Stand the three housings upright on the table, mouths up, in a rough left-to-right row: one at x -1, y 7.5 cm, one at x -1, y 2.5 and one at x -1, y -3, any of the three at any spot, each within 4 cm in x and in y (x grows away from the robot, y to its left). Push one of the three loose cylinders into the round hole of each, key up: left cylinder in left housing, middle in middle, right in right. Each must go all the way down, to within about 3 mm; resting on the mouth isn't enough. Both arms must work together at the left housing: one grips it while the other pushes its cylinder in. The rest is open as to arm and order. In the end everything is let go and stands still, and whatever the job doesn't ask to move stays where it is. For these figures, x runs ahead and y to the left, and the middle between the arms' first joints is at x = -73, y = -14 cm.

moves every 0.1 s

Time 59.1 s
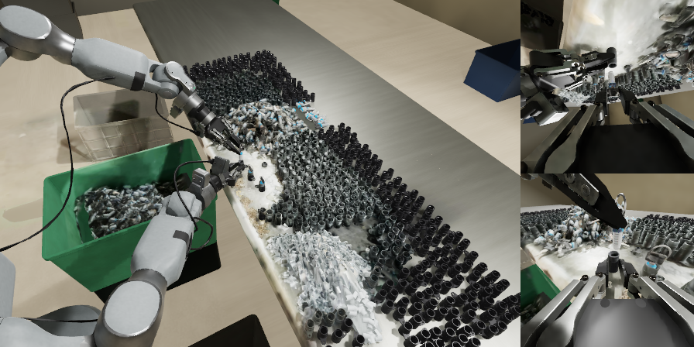C547 R486687440547533582587500450020e446638290 L484672439572561465543500590020e354582444

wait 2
L500505502
L499510504
L499515504
L499517502
L500512500
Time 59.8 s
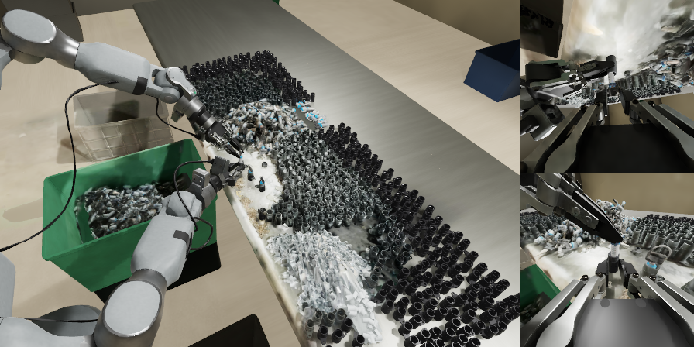C547 R486687440547533582587500450020e446638290 L483677439571561465543500590020e356584444

L500510501
L500510501
L500511501
L500508501
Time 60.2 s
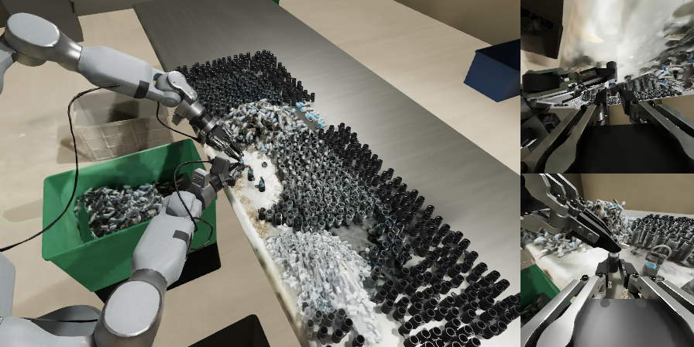C547 R485687440547533582587500450020e446638290 L483680439571561465543500590020e357585444

L500508501
L500508501
L500509501
L500507501
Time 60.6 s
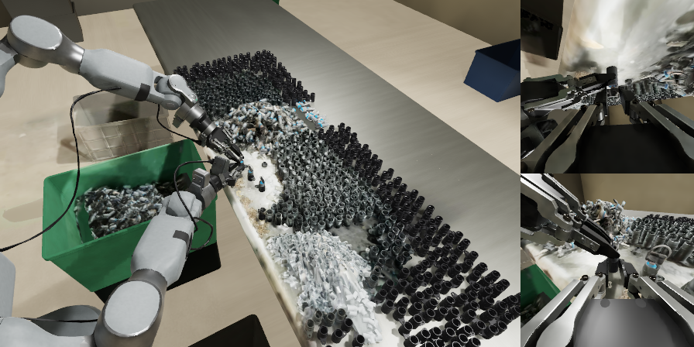C547 R485687440547533582587500450020e446638290 L483683439571561465543500590020e357587443

L500504501
L500502501
L500502501
L500502501
L500502501
L500502501
L499502501
L499502500
L499502500
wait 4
R500499500500500500514 L499501500500501500514
R500499500500500500513 L499501500500501500507
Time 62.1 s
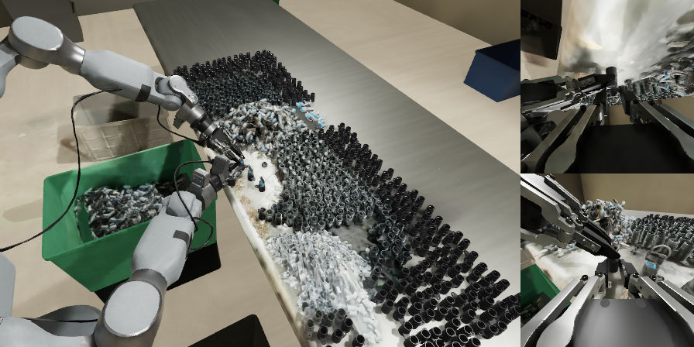C547 R486687440547533582587500450025e446638290 L483684440571561465544500590024e358587443

R500500500500500500510 L499501500500500500505
L502496499
L502495499
L502495500
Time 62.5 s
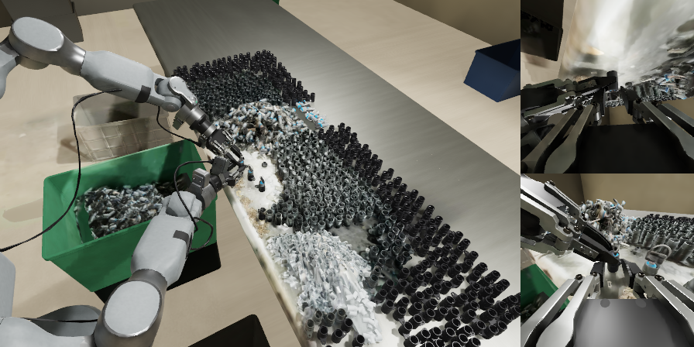C547 R486687440547533582587500450031e446638290 L483684440571561465544500590027e358587444

L502496500
hold
hold
R495496492 L494491503
R490493484 L487482507
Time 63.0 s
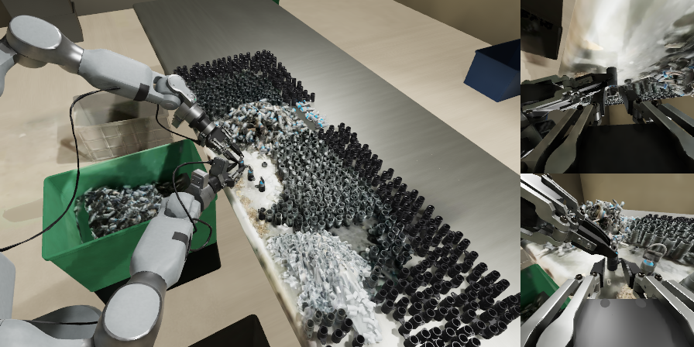C547 R485686438548533582586501449031e447638288 L482681440572560465543500590027e355586444

R485485478 L480473510
R480478476 L478469509
R481476479 L481469507
R483479484e503498478 L484473506
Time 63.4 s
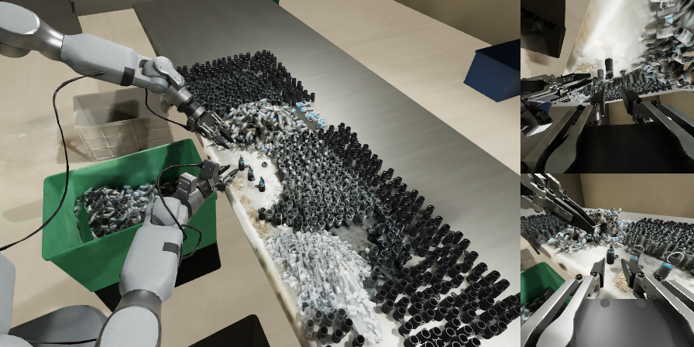C547 R479679428548533582586500450031e449635278 L474669444572560466543500590027e346580446

R490487492e500502488 L490486502
R496495498 L496496500
L498503498
L498502500
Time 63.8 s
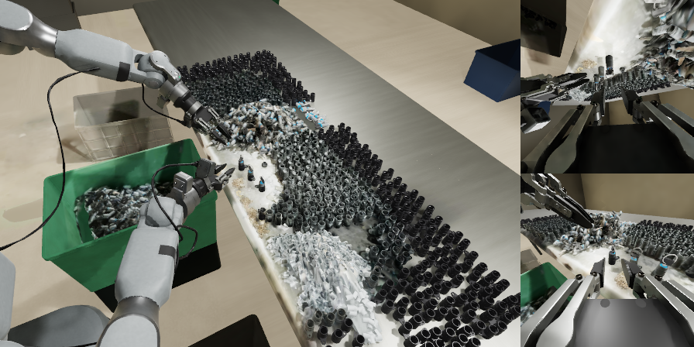C547 R478677427547533582587501450031e450635275 L473666445572560465543500590027e343579446

L498502500
hold
hold
hold
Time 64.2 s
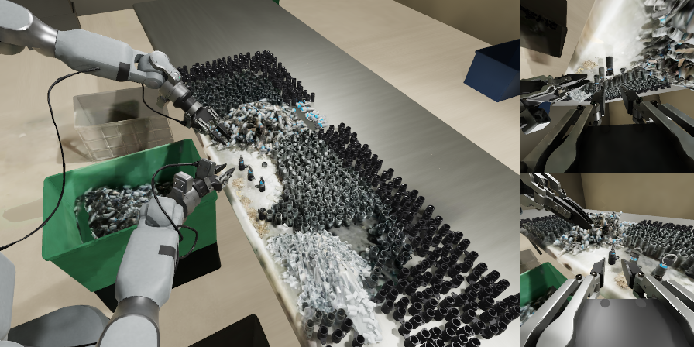C547 R478677427547533582587500450031e450635275 L473667445572560465543500590027e343579446

hold
hold
hold
hold
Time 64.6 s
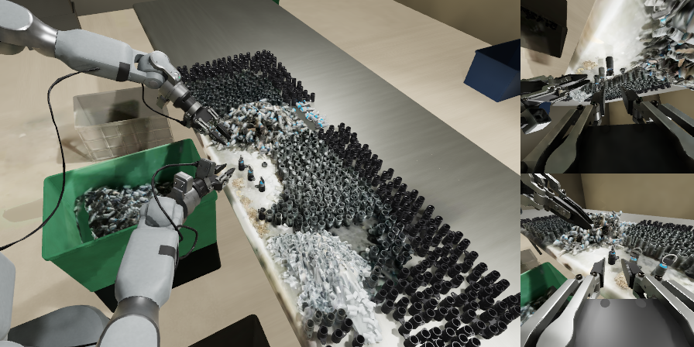C547 R478677427547533582587500450031e450635275 L473667445572560465543500590027e343578446

hold
hold
hold
hold
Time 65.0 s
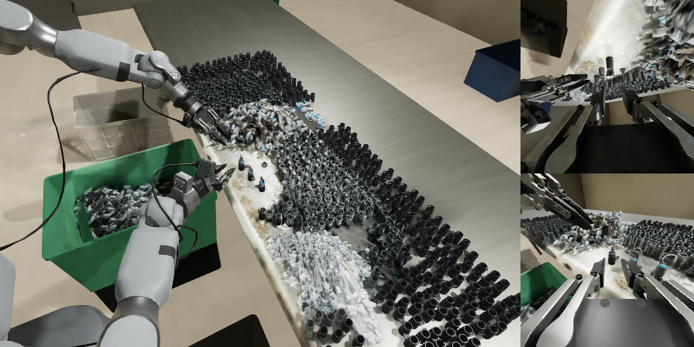C547 R478677427547533582587500450031e450635275 L473667445572560465543500590027e343578446

done
